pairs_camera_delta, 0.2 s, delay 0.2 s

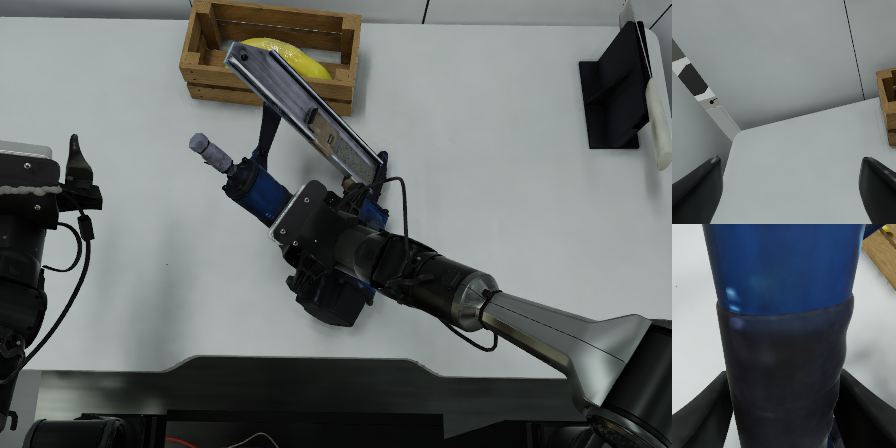R -50 1 817, -55 -21 81, 54 -82 15, 53. L -329 -89 672, -17 -76 63, 93 8 36, 77. Camera 920, 1 -30 -95

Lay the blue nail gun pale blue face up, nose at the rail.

R: position x=+33 y=-23 z=-52 rotation rx=+8.2 ry=-19.2 rz=+1.1 grip=-41 | L: position x=+83 y=-7 z=+10 rotation rx=+6.5 ry=+8.4 rz=+19.2 grip=+1
